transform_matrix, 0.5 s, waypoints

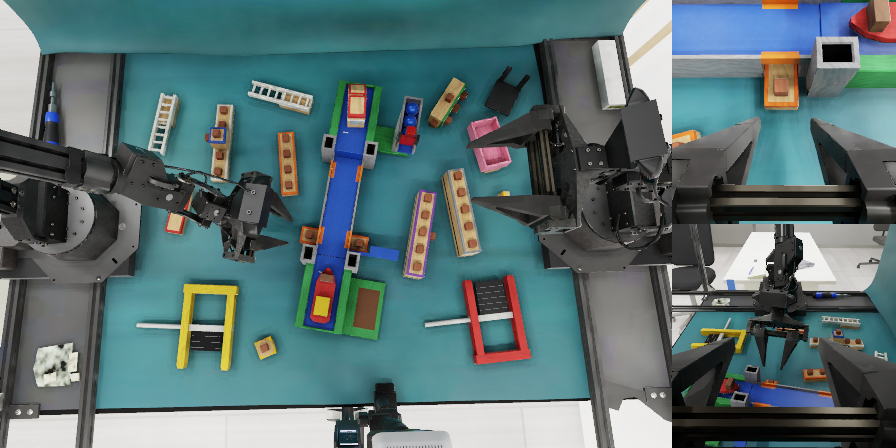R 1 -176 307, 0 100 -3, 100 0 -1, 64. L -15 100 50, -14 -69 -72, -98 20 0, 38. Camera -164 7 800, 21 0 -98, -2 -100 0
right matrix: 0.006 1.000 0.001 0.001 0.035 -0.001 0.999 -0.176 0.999 -0.006 -0.035 0.307; gripper: 0.064
left matrix: -0.140 -0.981 -0.137 -0.015 -0.702 0.196 -0.685 0.100 0.699 0.001 -0.715 0.050; gripper: 0.038

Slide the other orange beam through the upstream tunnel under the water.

right matrix: 0.007 1.000 0.001 0.001 0.033 -0.001 0.999 -0.176 0.999 -0.007 -0.033 0.307
left matrix: -0.257 -0.965 0.054 0.046 -0.749 0.163 -0.643 0.081 0.611 -0.206 -0.764 0.061; gripper: 0.037
